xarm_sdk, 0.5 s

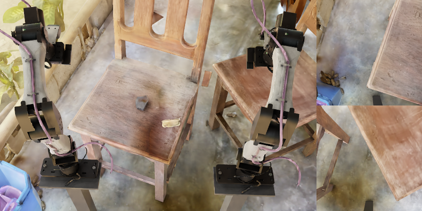R 275 -347 316, 46 3 -89, 2 -100 -3, 90. L 271 358 315, 47 0 -88, 1 -100 0, 90. Camera -549 -28 1199, 59 2 -81, 4 -100 0
right.set_servo_cartesian([275.4, -346.5, 316.2, -178.1, -27.6, 0.1])
right.set_gripper_position(850)
left.set_servo_cartesian([270.9, 357.5, 314.9, 179.8, -28.1, 0.5])
left.set_gripper_position(850)

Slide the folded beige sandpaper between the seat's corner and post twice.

right.set_servo_cartesian([271.9, -313.1, 296.0, -178.2, -29.7, 11.4])
right.set_gripper_position(300)
